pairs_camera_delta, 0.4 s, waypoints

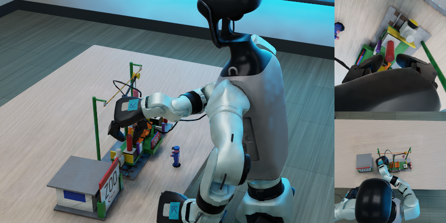R -109 73 1407, -2 71 70, -98 12 -16, 23, tips -11 66 126, -10 97 124, -47 42 56. L 49 230 1212, 40 14 91, -87 -24 42, 30, tips 11 60 126, 12 98 130, 46 40 54. Camera 861, 0 -87 -50

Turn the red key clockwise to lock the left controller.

R: position x=+3 y=+8 z=-10 rotation rx=-1.3 ry=-32.4 rz=-19.8 grip=+7 thumb thumb_x=+0 thumb_y=+1 thumb_z=+0 index index_x=+0 index_y=+0 index_z=+0 middle middle_x=+0 middle_y=+0 middle_z=+0 | L: position x=+0 y=+0 z=+0 grip=+6 thumb thumb_x=+0 thumb_y=+0 thumb_z=+0 index index_x=+0 index_y=-1 index_z=+0 middle middle_x=+0 middle_y=+0 middle_z=+0
